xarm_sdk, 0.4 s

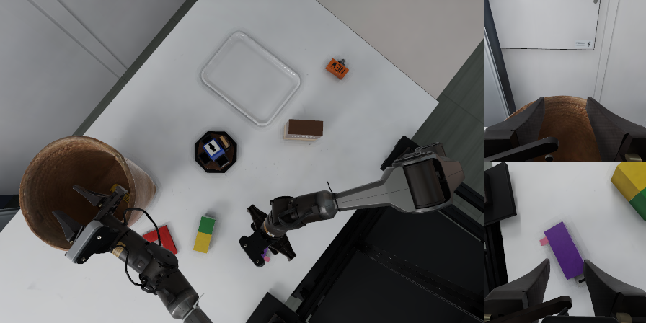R 193 118 70, -15 37 -92, 96 -17 -22, 48. L 579 287 313, 100 6 1, 6 -100 -1, 59. Camera 335 44 938, 5 -6 -100, -77 -64 0
right.set_servo_cartesian([193.3, 117.8, 70.5, -166.2, -19.1, 75.6])
right.set_gripper_position(413)
left.set_servo_cartesian([579.1, 287.3, 313.0, -64.6, -89.1, -112.2])
left.set_gripper_position(506)

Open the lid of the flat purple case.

right.set_servo_cartesian([198.0, 105.7, 76.0, -156.1, -13.9, 53.0])
right.set_gripper_position(405)
left.set_gripper_position(507)
